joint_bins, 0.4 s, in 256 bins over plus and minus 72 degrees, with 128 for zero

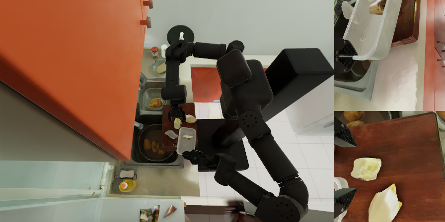R joints 87 -169 -82 -97 76 -79 12, 297 29 106, -8 5 -100, -99 9 8, 76. L joints -63 107 -110 -145 -85 -7 -21, 255 263 80, 50 -32 -80, 8 94 -32, 2. Camera 370 481 1120, 1 -46 -89, -100 -1 0

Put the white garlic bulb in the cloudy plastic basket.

133 129 132 126 130 132 132 180 128 128 128 128 128 128 128 0
